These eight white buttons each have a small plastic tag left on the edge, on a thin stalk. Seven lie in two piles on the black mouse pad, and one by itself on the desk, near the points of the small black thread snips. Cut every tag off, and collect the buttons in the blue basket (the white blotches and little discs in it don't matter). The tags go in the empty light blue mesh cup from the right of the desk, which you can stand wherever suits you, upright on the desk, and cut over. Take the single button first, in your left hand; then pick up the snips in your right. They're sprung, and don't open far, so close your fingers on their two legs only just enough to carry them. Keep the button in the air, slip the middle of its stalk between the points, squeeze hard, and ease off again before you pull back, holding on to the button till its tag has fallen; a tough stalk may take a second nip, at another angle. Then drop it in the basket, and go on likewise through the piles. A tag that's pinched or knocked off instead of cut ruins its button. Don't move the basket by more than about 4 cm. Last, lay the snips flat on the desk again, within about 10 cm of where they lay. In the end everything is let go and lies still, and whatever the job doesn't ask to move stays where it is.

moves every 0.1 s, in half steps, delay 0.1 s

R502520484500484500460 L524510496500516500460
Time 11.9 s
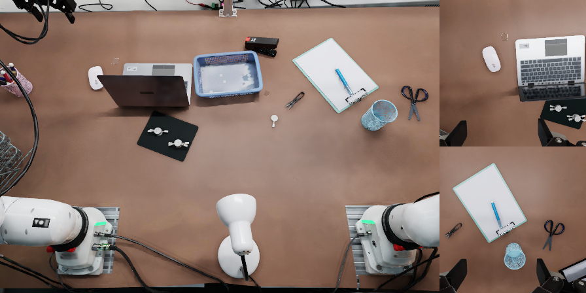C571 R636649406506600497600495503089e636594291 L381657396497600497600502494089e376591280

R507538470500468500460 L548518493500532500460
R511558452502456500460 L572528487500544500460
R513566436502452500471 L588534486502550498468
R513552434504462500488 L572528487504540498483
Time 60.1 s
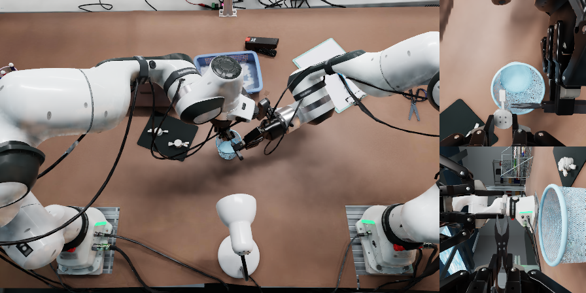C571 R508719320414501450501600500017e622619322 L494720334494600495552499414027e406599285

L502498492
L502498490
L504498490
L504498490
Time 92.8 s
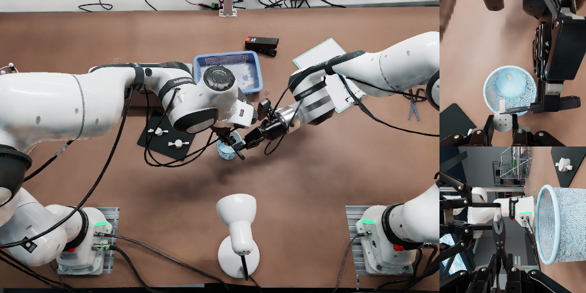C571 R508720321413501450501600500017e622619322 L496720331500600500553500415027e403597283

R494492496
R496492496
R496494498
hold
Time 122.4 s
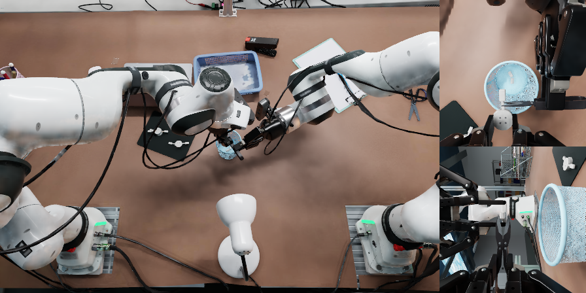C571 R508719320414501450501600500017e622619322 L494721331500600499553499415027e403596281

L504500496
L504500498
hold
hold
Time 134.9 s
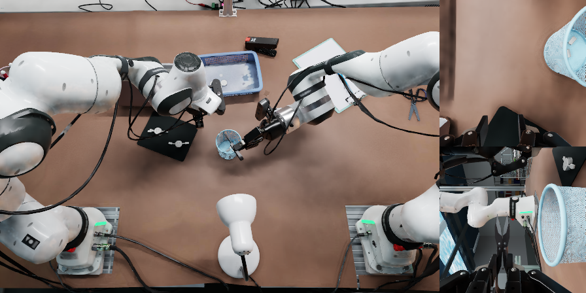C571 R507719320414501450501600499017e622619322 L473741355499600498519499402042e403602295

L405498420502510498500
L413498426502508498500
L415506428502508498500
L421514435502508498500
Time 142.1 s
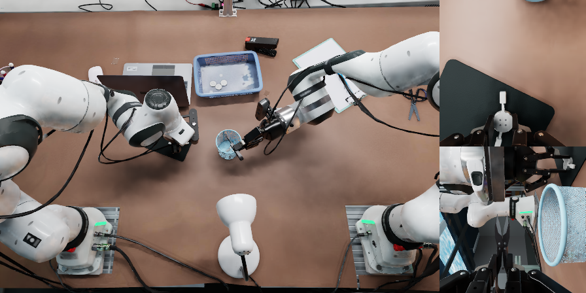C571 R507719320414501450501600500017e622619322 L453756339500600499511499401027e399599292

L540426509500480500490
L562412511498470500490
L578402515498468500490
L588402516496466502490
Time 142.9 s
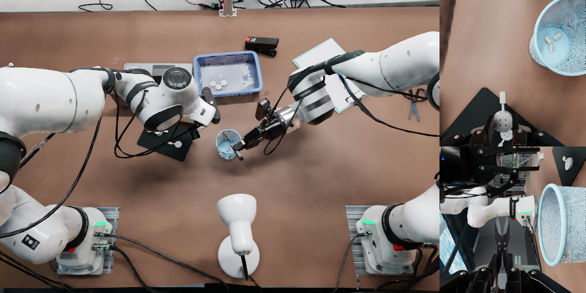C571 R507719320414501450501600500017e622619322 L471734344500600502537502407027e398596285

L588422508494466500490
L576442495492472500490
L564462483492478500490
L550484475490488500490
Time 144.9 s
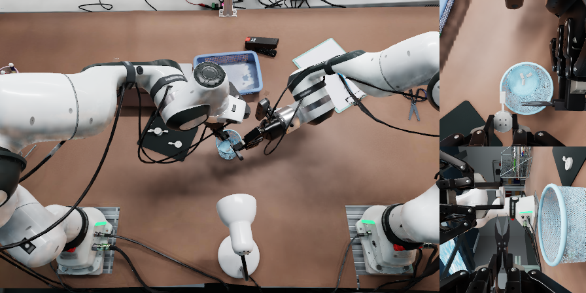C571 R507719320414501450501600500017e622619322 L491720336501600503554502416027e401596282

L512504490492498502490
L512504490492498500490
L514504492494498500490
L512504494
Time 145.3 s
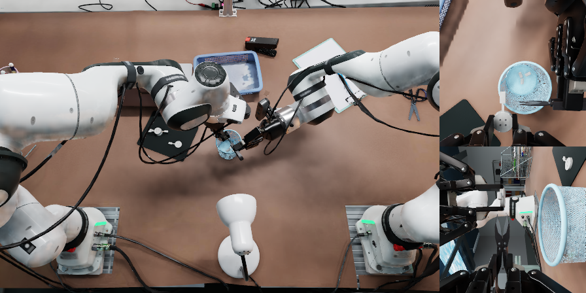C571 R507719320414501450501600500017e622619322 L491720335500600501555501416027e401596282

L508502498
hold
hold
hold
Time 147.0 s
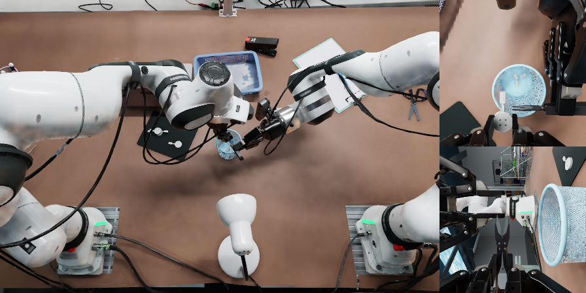C571 R507719320414501450501600500017e622619322 L494721334500600499555499416027e403597283

L506498482
L504498482
L504500484
L504500484
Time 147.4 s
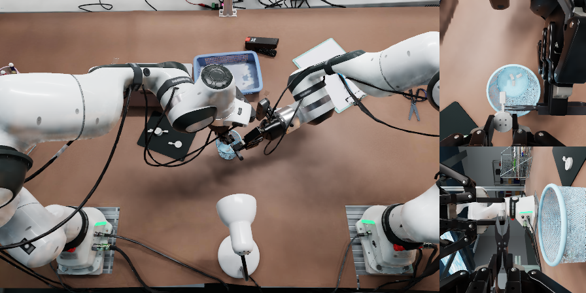C571 R507719320414501450501600500017e622619322 L495721332500600499554499416027e403597283

L502500488
L500500490
L498500494
L496500496
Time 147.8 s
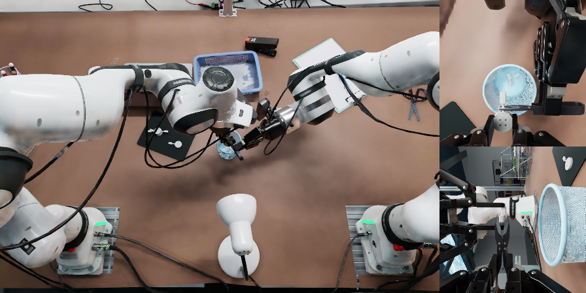C571 R507719320414501450501600500017e622619322 L496721331500600499554499416027e403597283

L496500496
L496500496
L496500496
L496500496
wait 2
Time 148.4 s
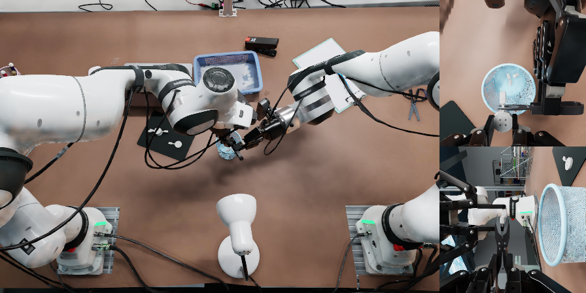C571 R507719320414501450501600500017e622619322 L496721330500600499555499416027e403597282

L498496502
L498496502
L498496502
L498498502
hold
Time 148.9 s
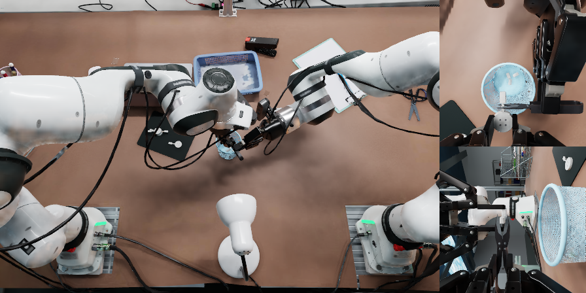C571 R507719320414501450501600500017e622619322 L495721330500600499555499417027e403597282

hold
hold
hold
R500500500500500500492
R500500500500500500492
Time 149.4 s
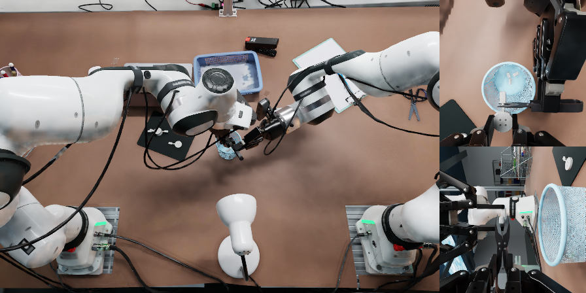C571 R507719320414501450501600500016e622619322 L495720330500600499555499416027e403596282

R500500500500500500493
R500500500500500500495
R500500502500500500495
R500502502500500500495
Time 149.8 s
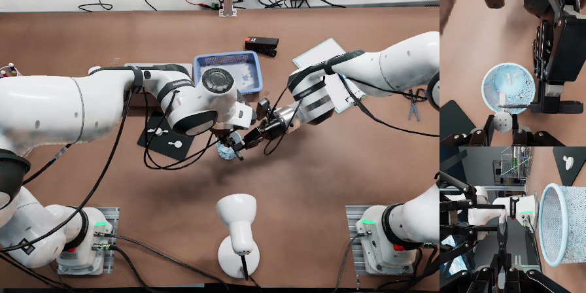C571 R507719320414501450501600500014e622619322 L495720330500600500555500416027e403596282

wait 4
L502502504
L504502504
L506502504
L510502506
L510502506
L510502506
L510502506
L510502506
L510502506
L510502504
R500500500500500500514 L508502504
L506502502
hold
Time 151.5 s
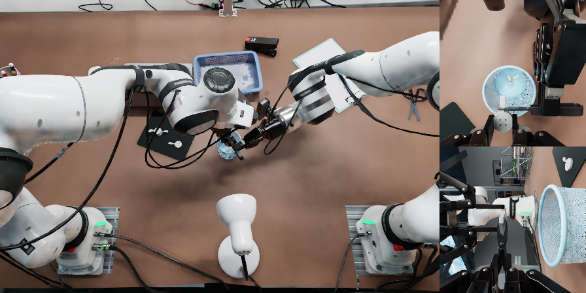C571 R508719320413501450501600500020e622619322 L496720331501600500555500416027e403597282

R498500498500500500491
R498498496500500500489 L500500494
R498498496500500500491 L498500494
R498498496 L498498496
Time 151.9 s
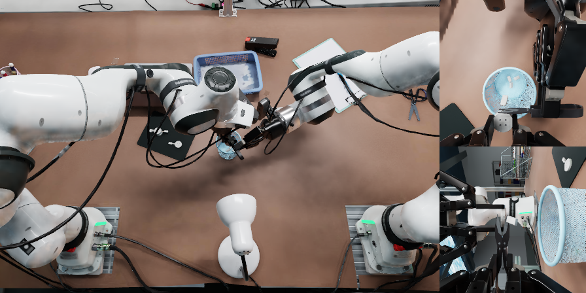C571 R508719321413501450501600500017e622619322 L497721331501600500555500416027e404597283

R498498496
R498498496
R498498496
hold
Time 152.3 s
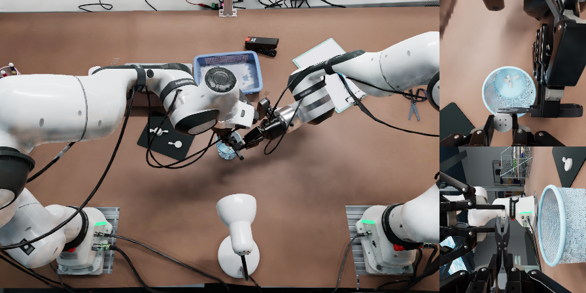C571 R508719320413501450501600500017e622619322 L497721331500600500555500416027e404597283

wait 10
L492500504
L486500508
L474500526
L463500539
L461502563
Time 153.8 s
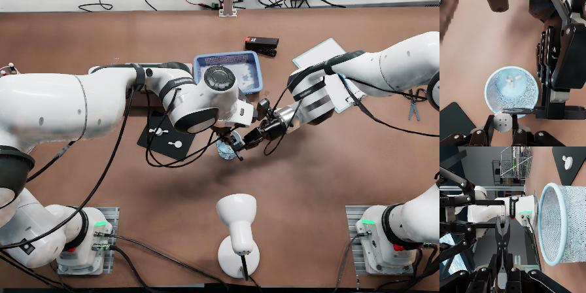C571 R507719320414501450501600500017e622619322 L495721333500600500556500417027e403597283

L461506579
L469508573498502500490
L493514578498500500490
L512524582498498500490
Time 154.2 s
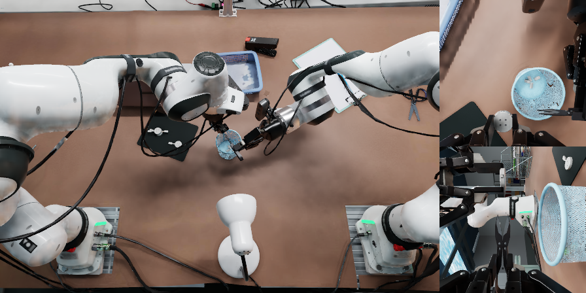C571 R507719320414501450501600500017e622619322 L489721343500600500557500418027e402598286

L525528576
L530536585498498500490
L530540593498498500490
L526536589
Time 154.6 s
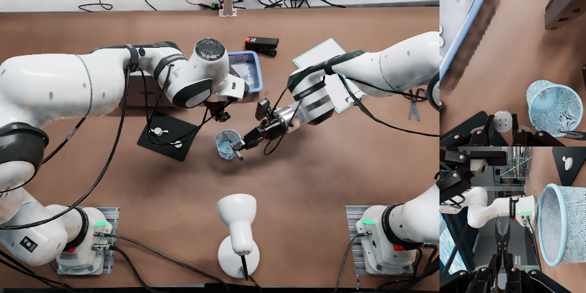C571 R507719320413501450501600500017e622619322 L491722353501600500561499421027e405601291

L526536594500498502490
L528536597500498502490
L526532589500498502490
L528534593500498502490
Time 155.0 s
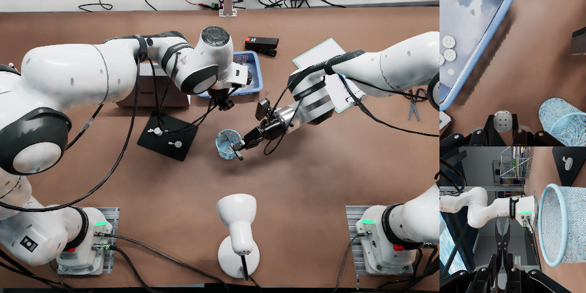C571 R507719320413501450501600500017e622619322 L494726365501600499564499423027e409608299

L528534597500496502490
L526532591
L528534595500496500490
L530536599502496500490
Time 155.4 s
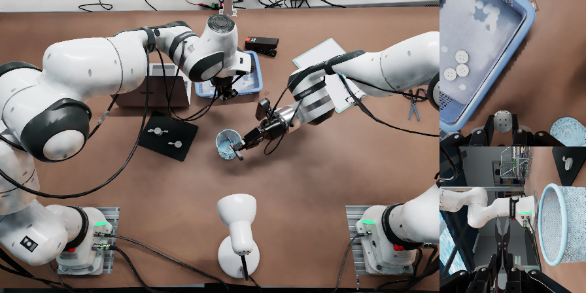C571 R508719320413501450501600500017e622619322 L498729377500600499567499426027e414615306

L528534591
L528538595502498502490
L530542597500496502490
L528540591
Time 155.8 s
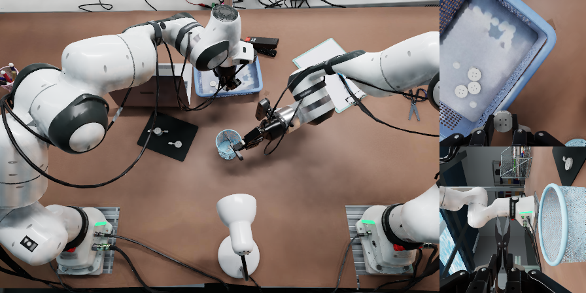C571 R507719320413501450501600500017e622619322 L500732388501600499570499428027e418625312

L528552587504496500490
L527560579506496498490
L521554558
L517554544506498498490
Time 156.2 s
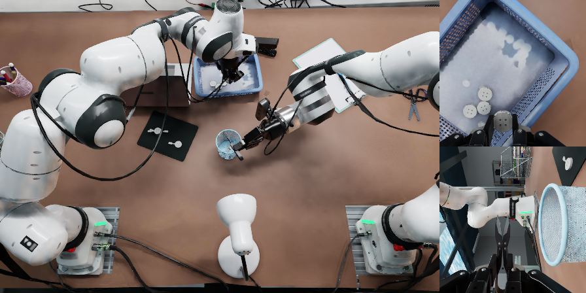C571 R507719320413501450501600500017e622619322 L503738399501600499573498431027e421637318

L515550534506496498490
L513544530508496498490
L513536528508496498490
L514534526508496498490
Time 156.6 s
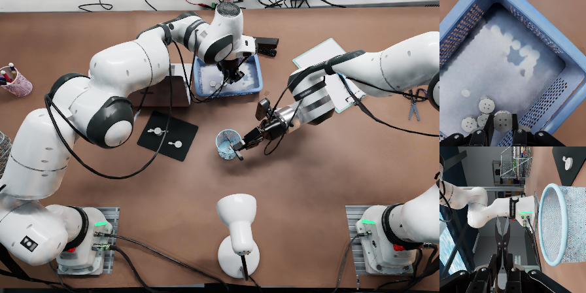C571 R507719320413501450501600500017e622619322 L504744402502600499574498433027e423643320

L514532522508496498490
L514532522508498498490
L514532520508498498490
L512532520508498498490
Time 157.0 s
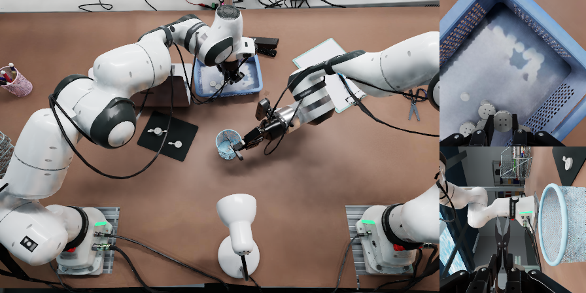C571 R507719320413501450501600500017e622619322 L504747403502600500576498435027e423646321

L512532520508496498490
L512528518508498498490
L512522518508498498490
L512516516506500498490
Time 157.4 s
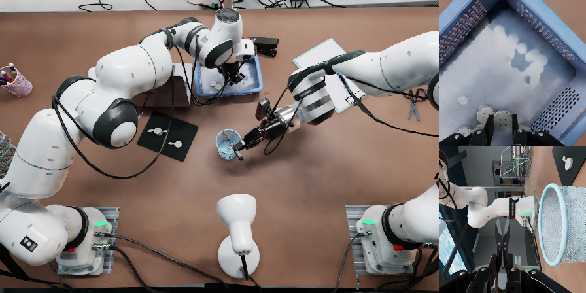C571 R507719320413501450501600500017e622619322 L504750404503600500577498436027e424647321

L510512516506500498490
L510512516506500500490
L510512514506500500490
L510512512
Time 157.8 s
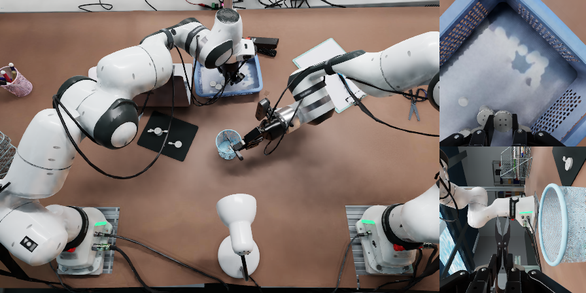C571 R507719320413501450501600500017e622619322 L505751405503600501577498436027e424648321

L508510508
L504506506
L500500504
L496496504
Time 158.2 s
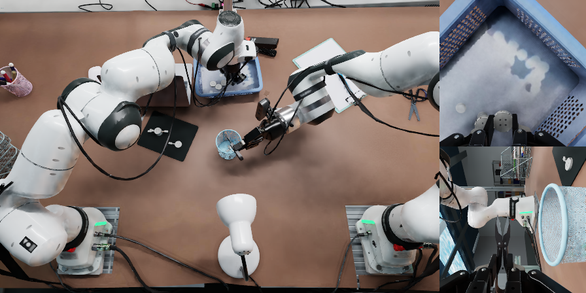C571 R507719320413501450501600500017e622619322 L506752406503600503577499436027e425650321

L496496502
L496496500
L496498498
L498498496
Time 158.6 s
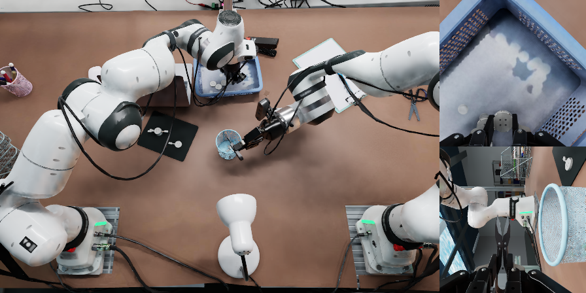C571 R507719320413501450501600500017e622619322 L506752406503600503577500436027e425651321

L498498496
L498498496
L498498496
L498498496
L498496496498484500516
L498492496498468498516
L498488496498456498516
L498486496498450498512
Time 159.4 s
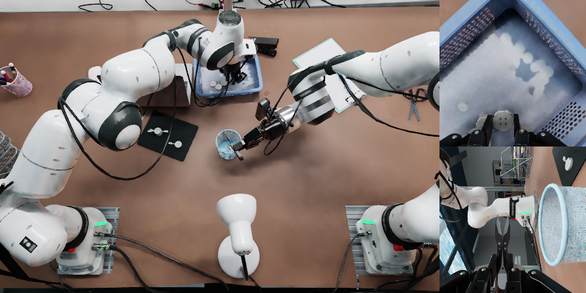C571 R507719320413501450501600500017e622619322 L506752406503600503583499444036e425650321

L496474492496448498500
L496462486494448498500
L490440474492448500500
L481420462488448504500
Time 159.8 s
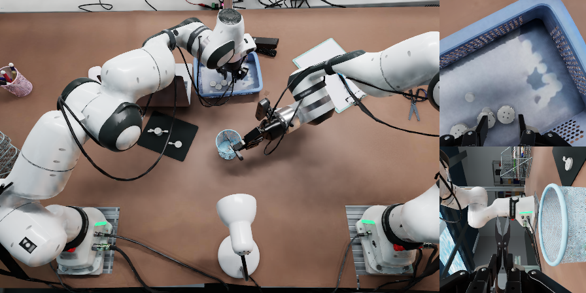C571 R507719320413501450501600500017e622619322 L506750407503600505595499468042e425649320

L467420437488448504500
L457428419490448502500
L459454423492462502500
L452470413492462500500
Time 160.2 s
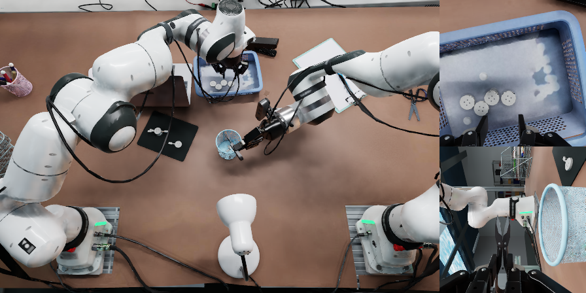C571 R507719320413501450501600500017e622619322 L504739402500600503600500494042e424640317

L450480407494458498500
L457488421496466498500
L452486413496464498500
L450482407496460498500
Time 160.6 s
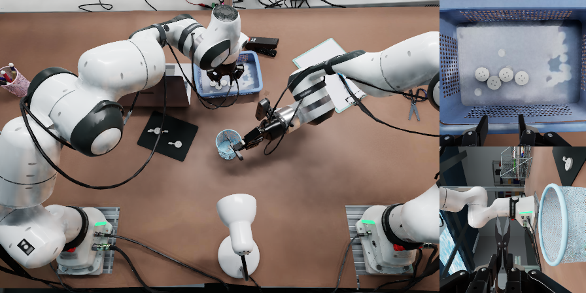C571 R507719320413501450501600500017e622619322 L499737393499600502599501512042e422628312

L457484421496466496500
L454480413498462496500
L452478409498458496500
L459482421498466496500
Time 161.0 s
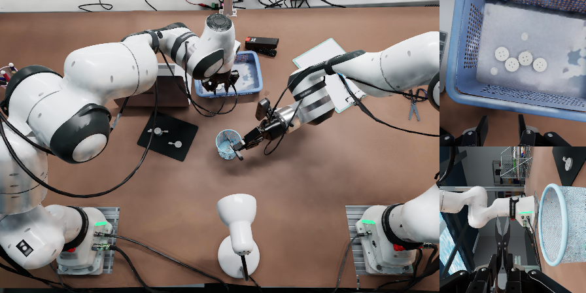C571 R507719320413501450501600500017e622619322 L495735383499600501595501530042e419619306

L456480415498462496500
L452478411498458496500
L459482425498464496500
L453482419496462494500
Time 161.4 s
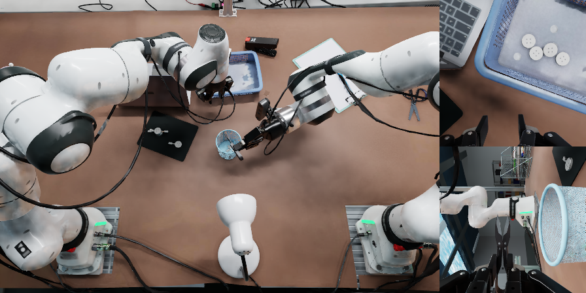C571 R507719320413501450501600500017e622619322 L490734373498600502588501548042e416611299

L450484413498458494500
L455488427498466494500
L447492421498462494500
L441496419498458494500
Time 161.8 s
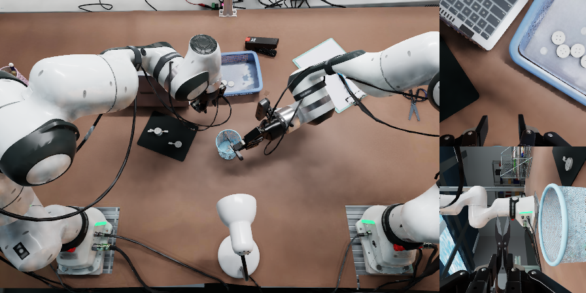C571 R507719320413501450501600500017e622619322 L485733364498600501577501563042e412605293

L449496433498464496500
L441502429498462496500
L437506427498458494500
L447504441498466494500
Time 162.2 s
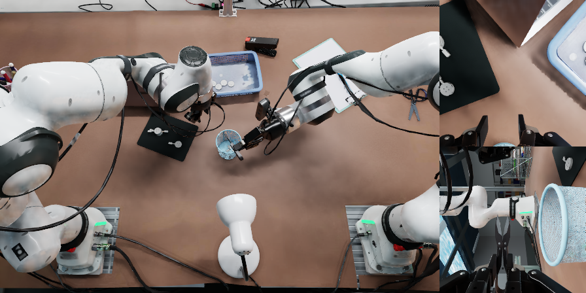C571 R507719320413501450501600500017e622619322 L478734356498600501564501577042e408601288

L439512439498462494500
L433516439498458494500
L445512447498464494500
L439518445498462494500
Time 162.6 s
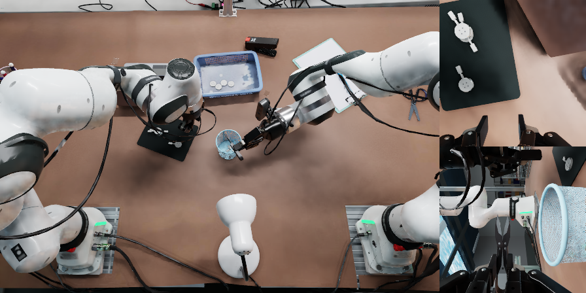C571 R507719320413501450501600500017e622619322 L470738350498600501548500588042e404598285

L435520443498458494500
L445514451498464494500
L447522451498464494500
L453526455500464494500
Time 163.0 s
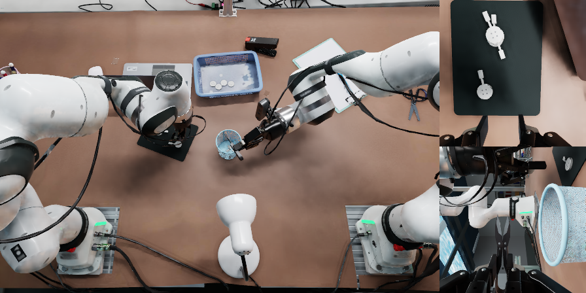C571 R507719320413501450501600500017e622619322 L462742344498600501532500595042e402596283

L463524463500470494500
L471528467500480496500
L480526476498488496500
L486528482498494496500
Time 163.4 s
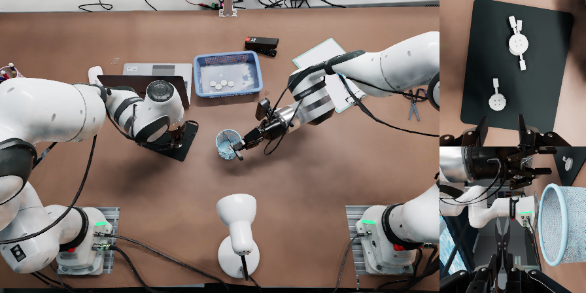C571 R507719320413501450501600500017e622619322 L457747340498600501520499598042e401596283

L490524488498496496500
L494526490
L496528492
L498530494
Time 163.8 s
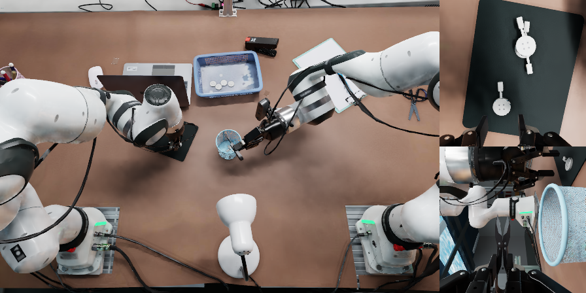C571 R507719320413501450501600500017e622619322 L456749339499600501518500598042e402596283

L498532494
L498532494
L498530494
L500522494
